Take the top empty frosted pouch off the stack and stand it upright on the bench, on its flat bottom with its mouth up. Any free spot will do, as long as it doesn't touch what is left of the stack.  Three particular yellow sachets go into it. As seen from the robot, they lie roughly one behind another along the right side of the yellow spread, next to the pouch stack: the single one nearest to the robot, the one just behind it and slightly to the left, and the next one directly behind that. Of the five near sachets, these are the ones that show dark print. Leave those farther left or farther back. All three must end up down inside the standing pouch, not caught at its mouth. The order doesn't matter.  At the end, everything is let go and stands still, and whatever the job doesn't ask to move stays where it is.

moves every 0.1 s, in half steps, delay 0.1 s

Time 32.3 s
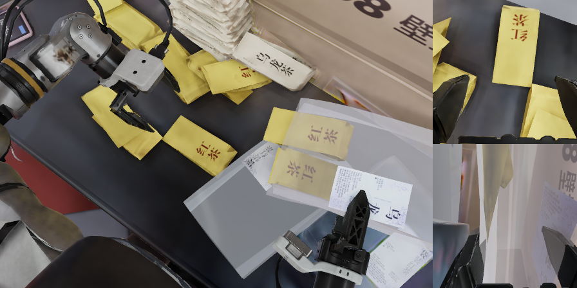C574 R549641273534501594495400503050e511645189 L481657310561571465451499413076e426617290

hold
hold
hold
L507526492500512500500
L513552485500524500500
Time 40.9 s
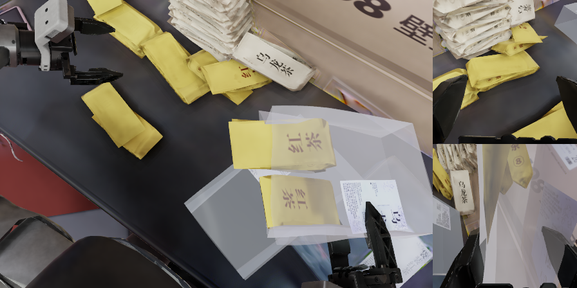C574 R536620268483505598554417513050e530635184 L458643335589538525530494405079e416609281

R412468539478448543490 L409512545496466491500
R410476538477448544490 L443516520493480499500
R409484536477448544490 L468514506495490503500
R415492531478450542490 L483512497495496504500
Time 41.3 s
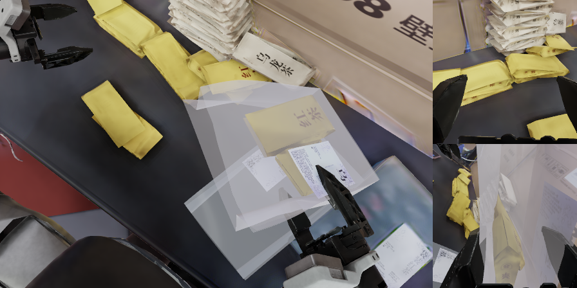C574 R518613275449506586562433541050e541634196 L449644341587532537542491410080e417615281

R424498527476456538490 L488510497495498504500
R416506524471466536490 L490510498495498504500
R403510524465474534490 L490508498497498504500
R386520521461478534490 L493508499
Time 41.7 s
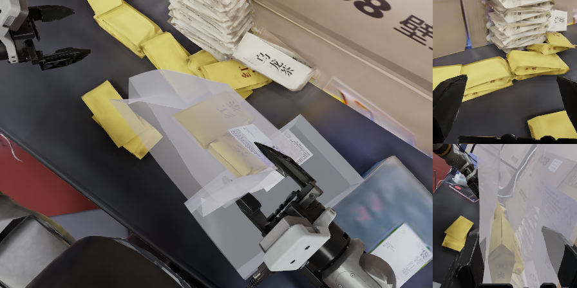C574 R501612279429504570562455565050e544636210 L448644341587533537542491410080e417615281

R374528515458478533490 L494504501
R373538511456478534490 L496502500
R374544509458478533490e443528562
R400558508464482526490e449526528
